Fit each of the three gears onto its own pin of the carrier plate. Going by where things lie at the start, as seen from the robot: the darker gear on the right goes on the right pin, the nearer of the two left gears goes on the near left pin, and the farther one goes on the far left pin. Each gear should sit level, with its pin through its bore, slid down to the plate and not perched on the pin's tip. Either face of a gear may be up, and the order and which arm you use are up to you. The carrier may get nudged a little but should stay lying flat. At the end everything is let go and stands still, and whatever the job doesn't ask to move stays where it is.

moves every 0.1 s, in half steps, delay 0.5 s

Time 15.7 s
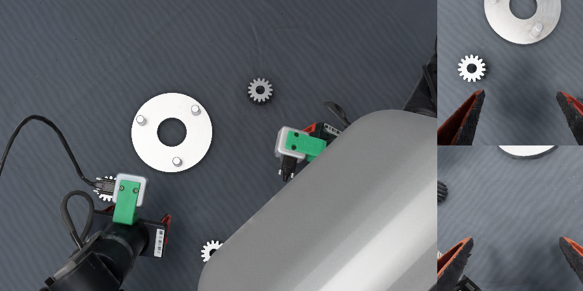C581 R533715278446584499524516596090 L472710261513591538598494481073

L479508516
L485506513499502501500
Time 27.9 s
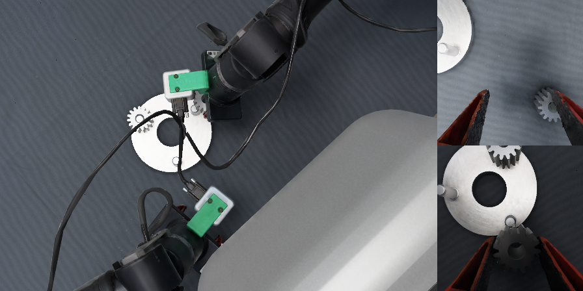C581 R498715306467594496490501599042 L497716254523593528576501435065

R496496502 L508502483500502500500
R497496500 L508502483
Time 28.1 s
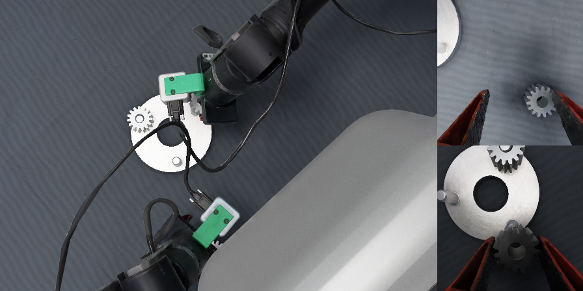C581 R497716306467594496490501599042 L498716251523593527575501434065

L508502483499502501500
L508500486
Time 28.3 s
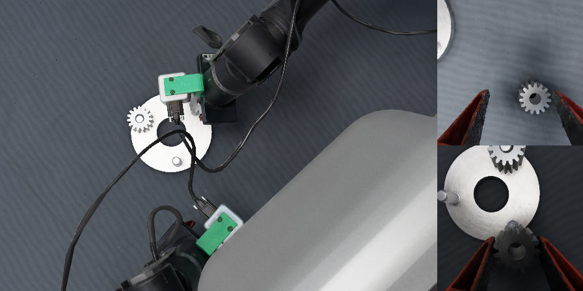C581 R497716306467594496490501599042 L499716249523593527574501433065

L505500491
hold
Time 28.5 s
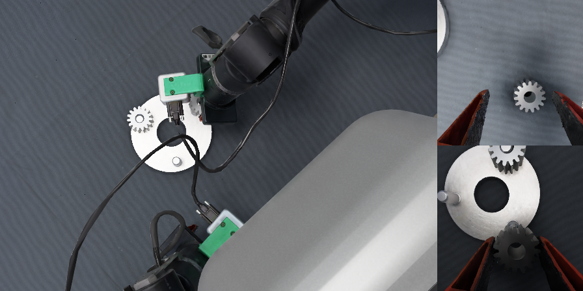C581 R497716306467594496489501599042 L500716248524593527574501433065

hold
hold
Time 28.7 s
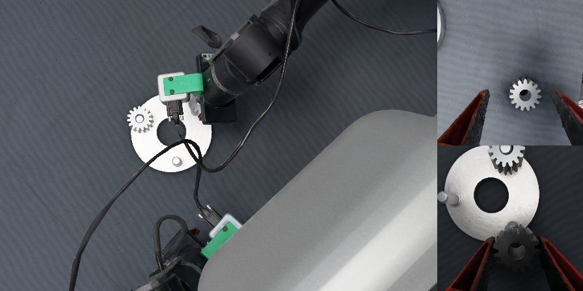C581 R497715306466594496489501599042 L500717246523593527574501432065

hold
R497502497 L500502500500504500500
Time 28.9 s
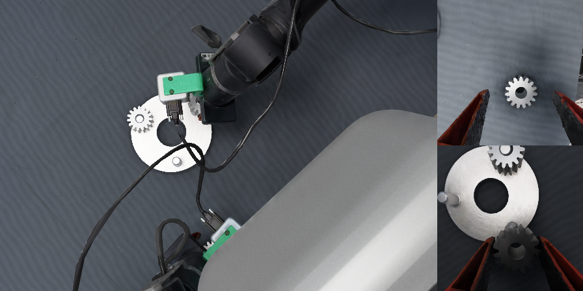C581 R497715306466594496489501599042 L501717245523594526573501432065

R493504493 L500506500
R488504489 L499508499500504500500
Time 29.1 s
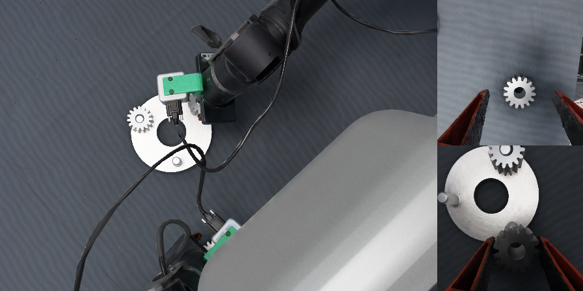C581 R497715306466594496489500599042 L501717245523594526573501432065

R491506489 L499508499499506499500
R497508492 L499512499499506499500
R501512496 L497514497500508500500
R503510500 L497510497
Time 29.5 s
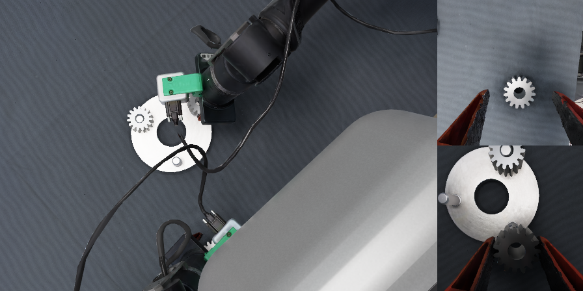C581 R496715305466594496489500599042 L501717245524594526572501431065

R501510499 L499512499
R501510499 L500516500
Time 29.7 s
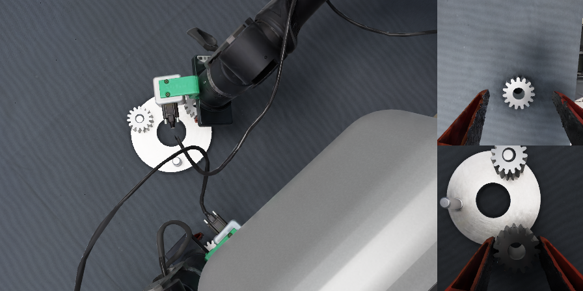C581 R495715304466594496489500599042 L502717245525593526570501429065

R503510497 L500512500
R500512497 L500512500
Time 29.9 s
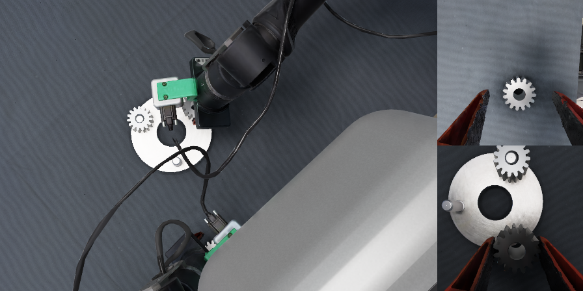C581 R495716304466594496489500599042 L502718245525593525569501427065

R499516499 L499514501
R501516499 L497514500
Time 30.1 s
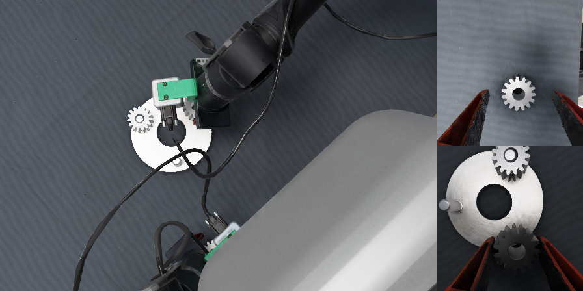C581 R495717304466594496489500599042 L501719244525593525568501427065

R503516497 L499514499
R501516499 L499514499
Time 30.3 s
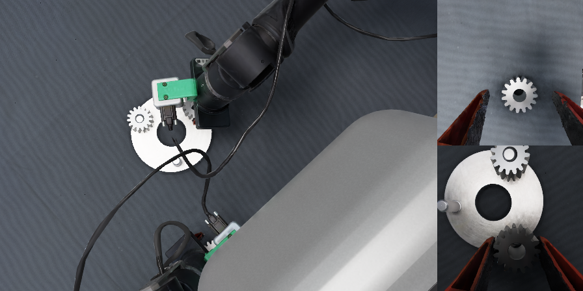C581 R495717304466594496490500599042 L501720244525593525568501427065

R503516497 L500514500
R500516497 L500514500
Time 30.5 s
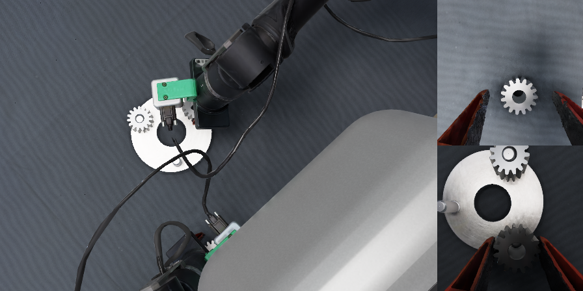C581 R494718304466594496490500599042 L501722244525593525568501427065

R500518497 L499516501
R500516497 L500514500
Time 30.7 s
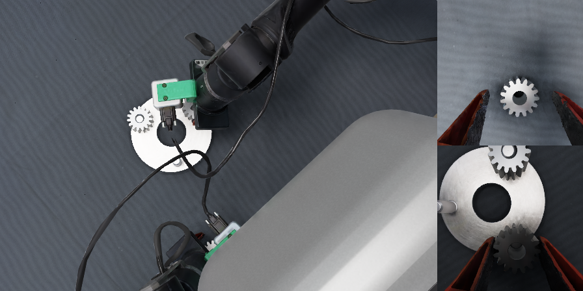C581 R494719304466594496490500599042 L501722244525593525568501427065

R500510497 L499508499
R500504497 L500504500
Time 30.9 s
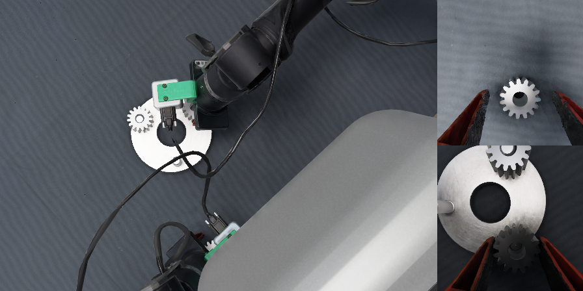C581 R494721305466594496490500599042 L501724244525593525568501427065

hold
hold
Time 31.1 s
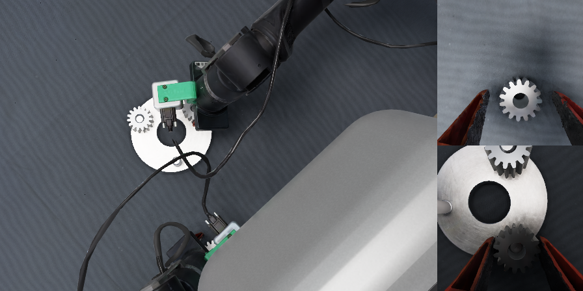C581 R494722305466594496490500599042 L501725244525593525568501427065

hold
hold
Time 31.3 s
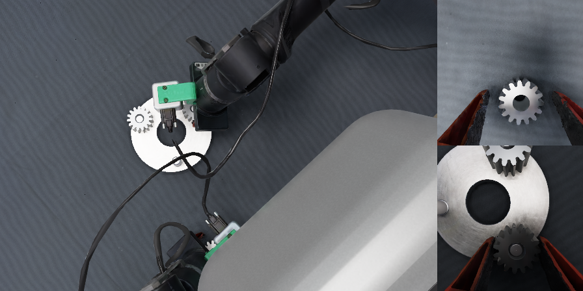C581 R494723305466594496490500599042 L502726244525593525568501427065

hold
R500500497499498499525 L500500500500500500460
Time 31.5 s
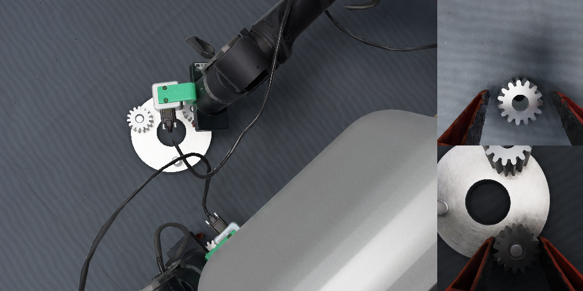C581 R494723305466594496490500599042 L501726244525594525568501427065

R501500499499498499525 L500500500500500500460
R500500500500500500521 L500500500500500500460
R504504504 L500500500500500500460
R504504501 L500500500500500500460
R503502503 L500500500500500500460
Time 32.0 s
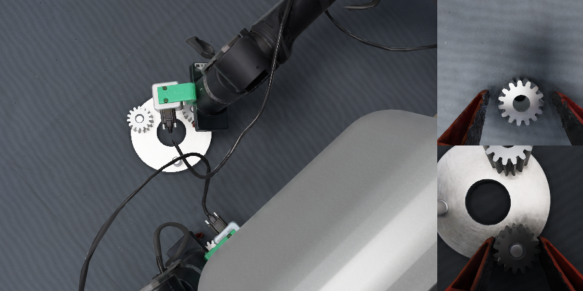C581 R494723304466594496489500599045 L501726244525594525568501427051

hold
R503478503 L500488500
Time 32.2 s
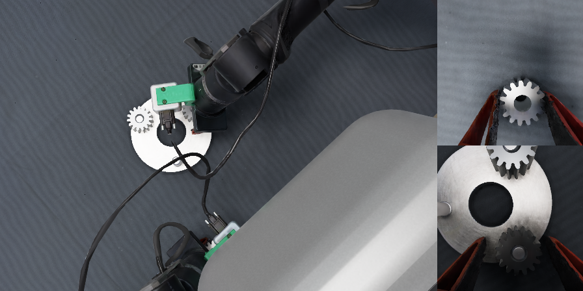C581 R493723304466594495488501599065 L501726244525593525568501427042

R503456503 L500474500
R526438522 L499446504
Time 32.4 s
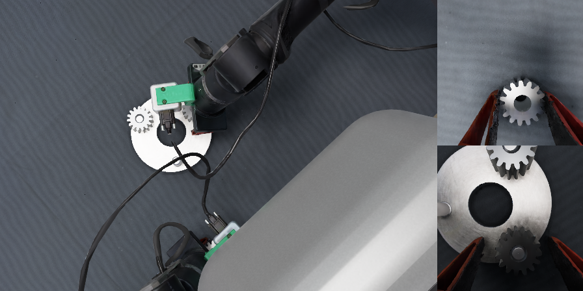C581 R493723304466594495488501599066 L501726244525593525568501427042

R555434543 L495424517
R569454558 L483438544
R567474560 L475460565504504501490
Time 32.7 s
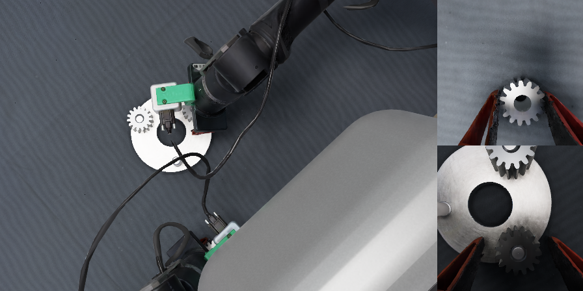C581 R494723304466594496489501599066 L501726244525594525568501427042

R566484553 L471472572
R548492534 L478480553
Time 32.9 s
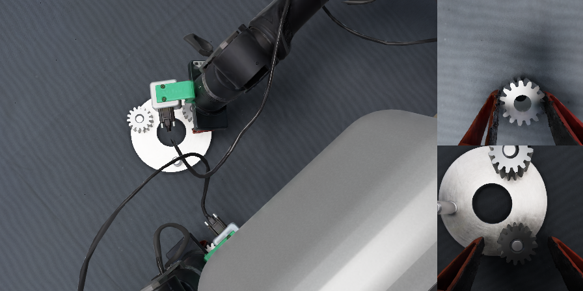C581 R494718304466594495488501599066 L501724243525594523569500427042

R547492535 L478486553
R552486538 L478492559
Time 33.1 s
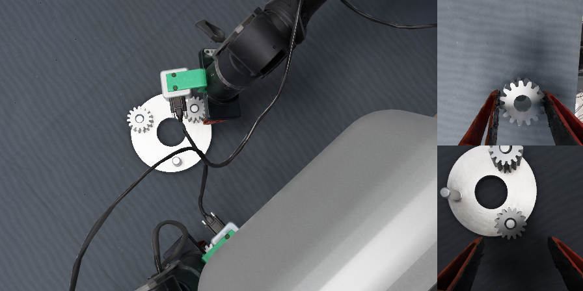C581 R501711310466594496488500599066 L500716245526594523568499427042

R565484550 L469492572
R547490538 L479490552
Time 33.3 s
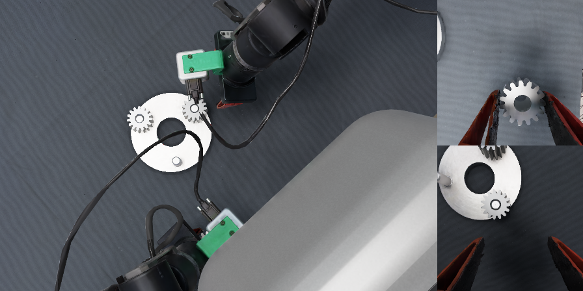C581 R506710313466594496488500599066 L498715250526594522568498427042

R536492528 L482492552
R530492520 L484494553
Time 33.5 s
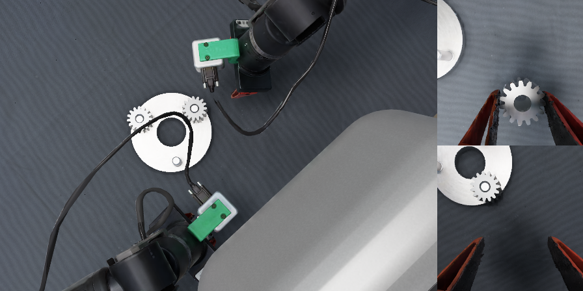C581 R510710317466594496489500599066 L496714254526594523568499427042

R532492521 L479492557
R528492520 L483490547
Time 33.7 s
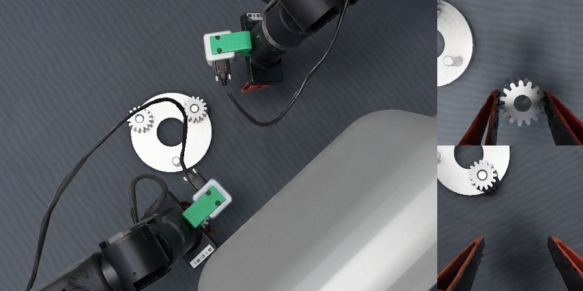C581 R517708321466594495488501599066 L492714262526594523568499427042

R517494511 L491492533
R509496505 L494496527
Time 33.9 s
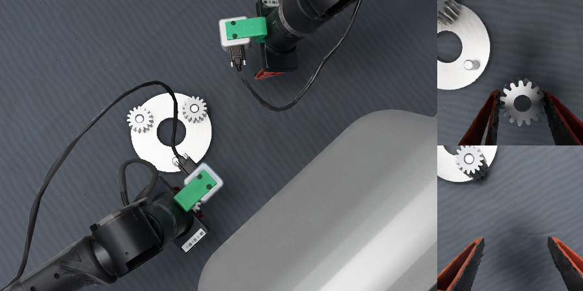C581 R520708324466594496489500599066 L491714265526594523568499427042

R503498500 L495500523
R500498497 L495502523
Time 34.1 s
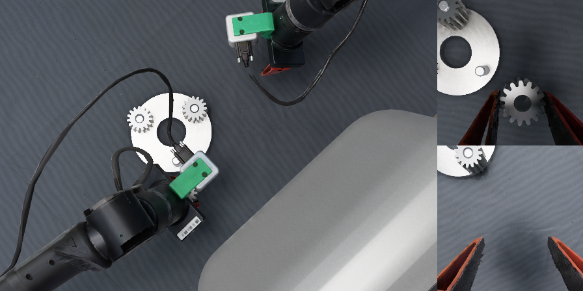C581 R522707326466594496489500599066 L489714269525594523568499427042

R500498497 L496500519
R500498497 L498500517
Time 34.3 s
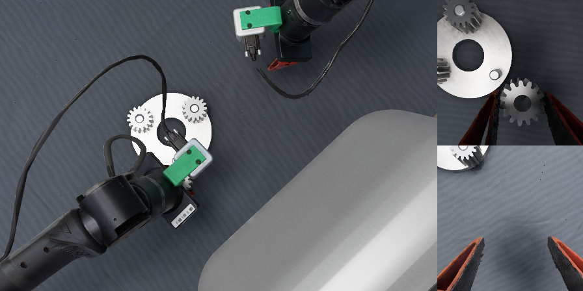C581 R525707328467594496489500599066 L487714274525594523568500427042

L498498517
L496498519
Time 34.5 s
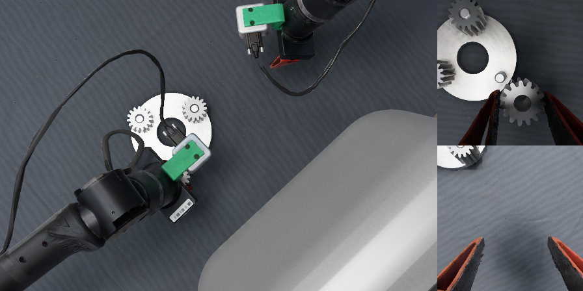C581 R525707328467594496489500599066 L486715275525594523568500427042

L499498516
L500496511
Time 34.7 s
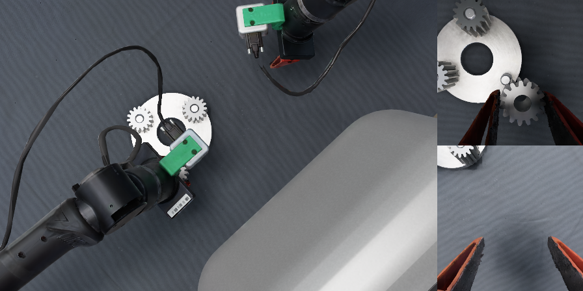C581 R525707328467594496489500599066 L485715277525594523568500427042

L503494508
L503492506
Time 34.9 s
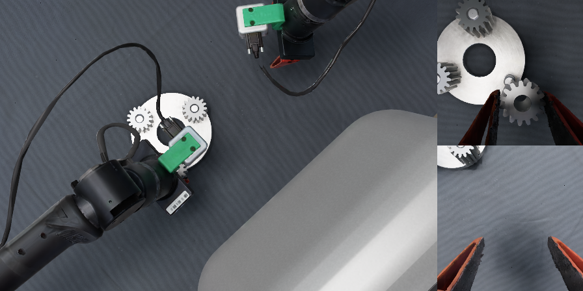C581 R525707328466594496489500599066 L485716278525594523568500427042

L503492506
L503492506
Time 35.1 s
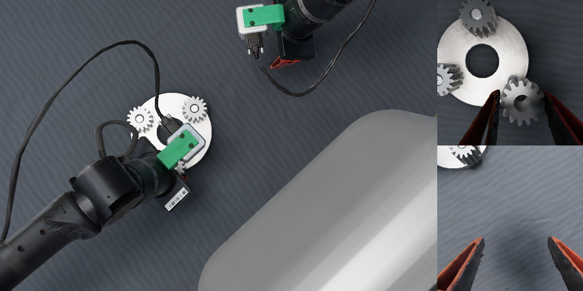C581 R525706328466594496489500599066 L484716279525594523568500427042

L503492506
L502496504
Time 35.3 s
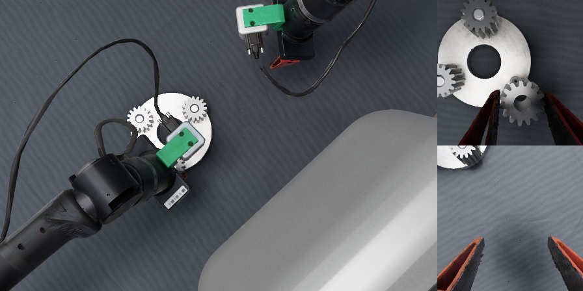C581 R525706328466594496489500599066 L484717279525594523568500427042

hold
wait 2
L504502504
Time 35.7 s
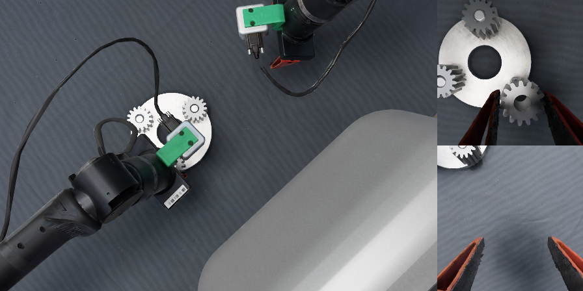C581 R525706328466594496489500599066 L484716280525594524568500427042

L509504508
L509504508
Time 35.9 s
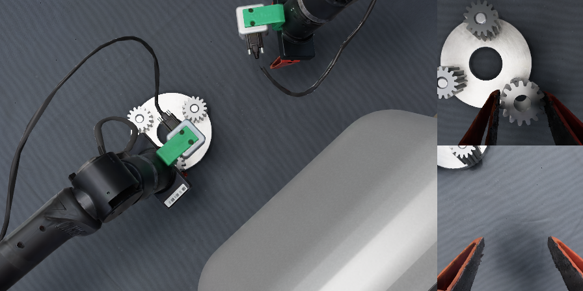C581 R525706328466594496489500599066 L484716280525594524568500427042

L506508503
L503512500
L501514499
L501514499
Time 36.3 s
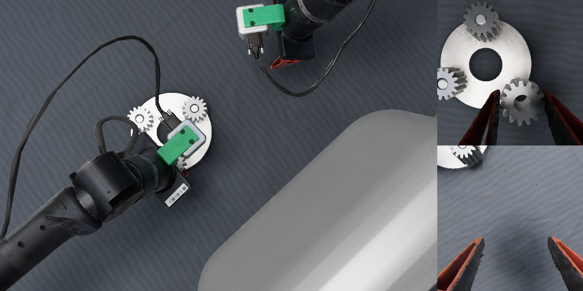C581 R525706328466594496489500599066 L485716281525594524568500426042

L500516500
L500518503
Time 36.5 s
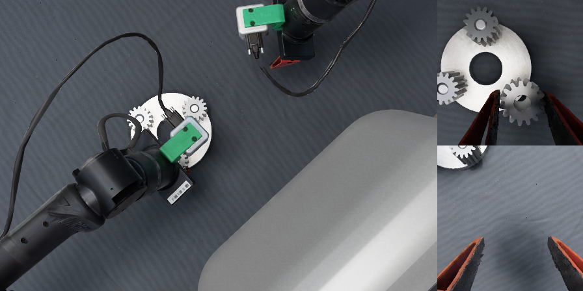C581 R525706328466594496489500599066 L486716281526594524568500426042

L499518501
L501518499
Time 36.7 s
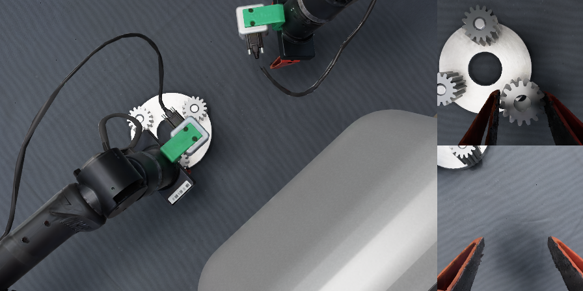C581 R525706328466594496489500599066 L486717281525594524568500427042

L501518499
L503518497
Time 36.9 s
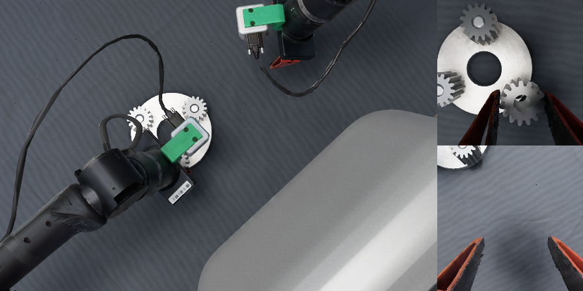C581 R525706328466594496489500599066 L486718281526594524568500426042

L501518499
L501518499
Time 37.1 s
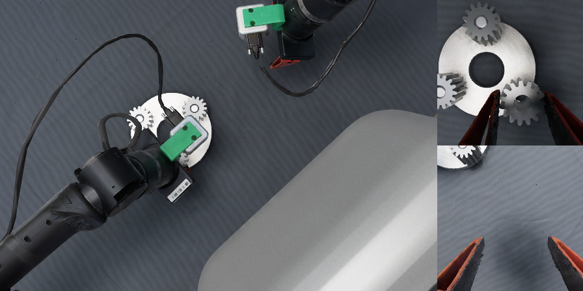C581 R525706328466594496489500599066 L486719282525594524568501426042

L500516500
L501510501
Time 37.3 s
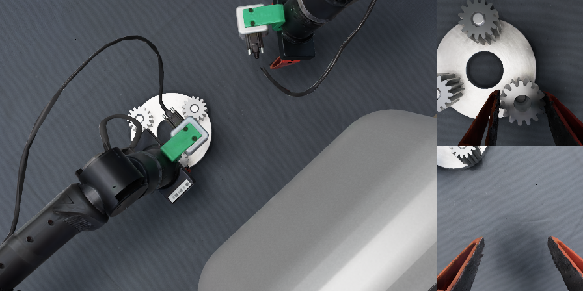C581 R525706328466594496489500599066 L486721282525594524568500427042

L503506500
L501504499
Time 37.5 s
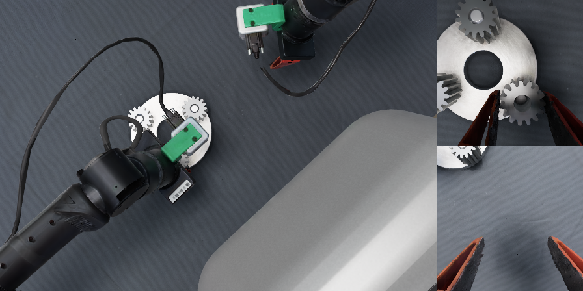C581 R525706328466594496489500599066 L486722282525594524568500426042

L501504499
hold
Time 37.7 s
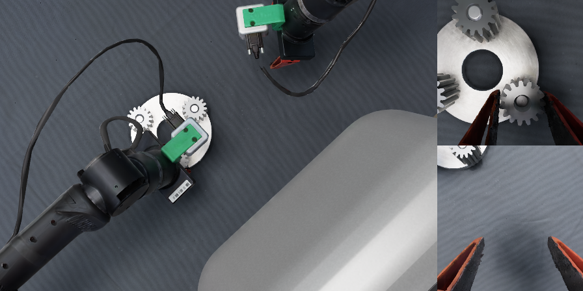C581 R525706328466594496489500599066 L485723282526594524568500427042

hold
hold
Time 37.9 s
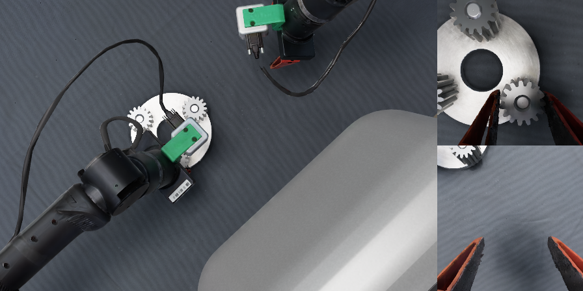C581 R525706328466594496489500599066 L486724282526594524568500427042

hold
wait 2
L500500500500500500524
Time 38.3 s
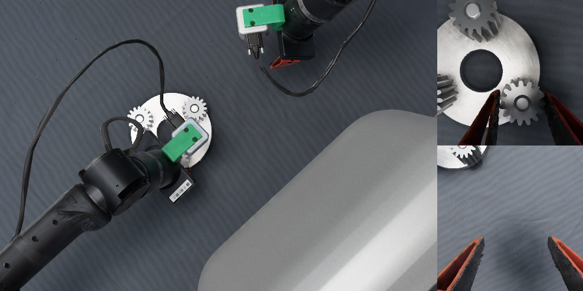C581 R525706328466594496489500599066 L486724282525594524568500427042

L500500500500500500524
L499500499500500500520
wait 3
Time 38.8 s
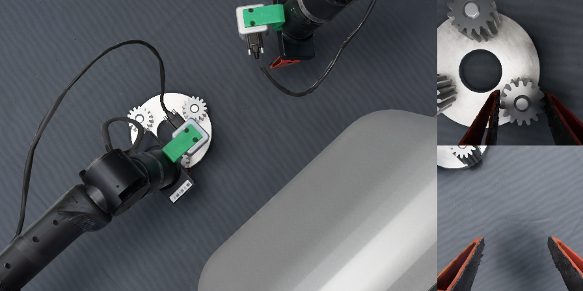C581 R525706328466594496489500599066 L486724282526594524568500427044

hold
L500480500
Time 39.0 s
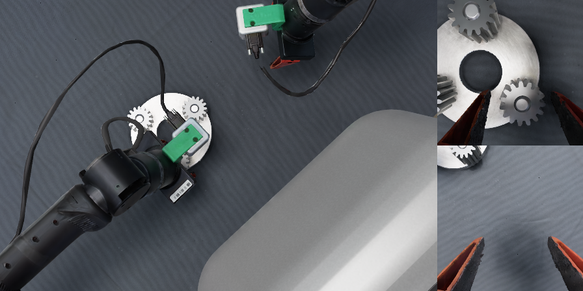C581 R525706328466594496489500599066 L486724282526594524568500426065

L500458500
L491422495
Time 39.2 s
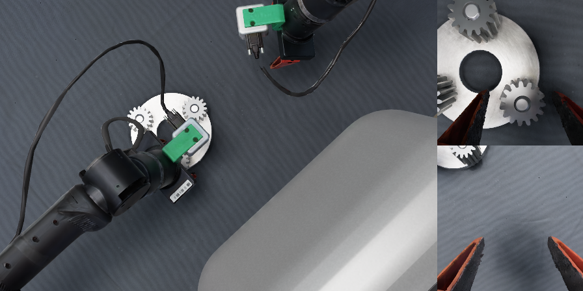C581 R525706328466594496489500599066 L486724282526594524568500426065

L481400488
L470404488
L467420488
L476456491
